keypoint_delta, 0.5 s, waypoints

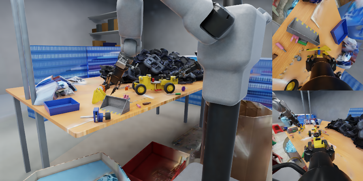R 265 193 1227, -89 45 -6, -6 1 100, 72. L -154 236 943, -45 85 28, -88 -48 3, 30. Camera 295, 0 23 97, 100 0 0

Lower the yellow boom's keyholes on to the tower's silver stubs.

R500500500500500495500500504 L483533507504503497496499498
